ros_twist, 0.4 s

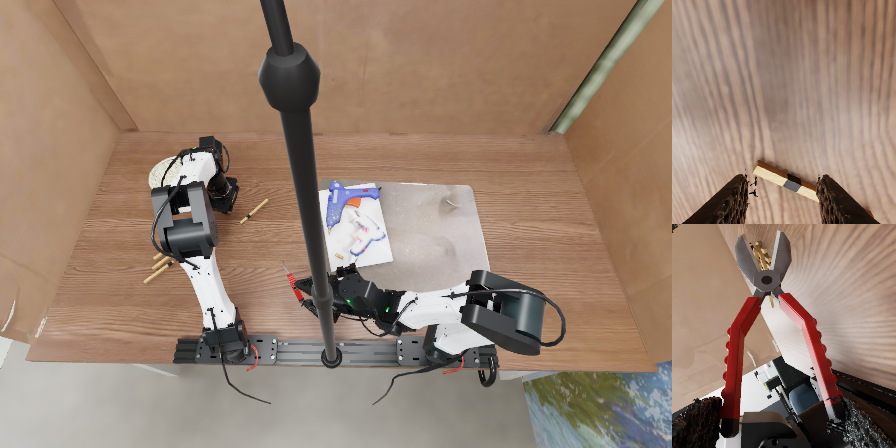R 116 85 127, 27 88 -38, -44 -24 -87, 57. L 403 328 68, 7 2 -100, 99 -15 7, 35. Camera -173 -12 991, 49 2 -87, 1 -100 -1

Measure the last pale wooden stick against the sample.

right_twist: {linear: {x: 0.000, y: 0.000, z: 0.000}, angular: {x: 0.00, y: 0.00, z: 0.00}}
right_gripper: {position: 0.055}
left_twist: {linear: {x: 0.058, y: -0.113, z: -0.026}, angular: {x: -0.13, y: -0.01, z: 1.17}}
left_gripper: {position: 0.035}
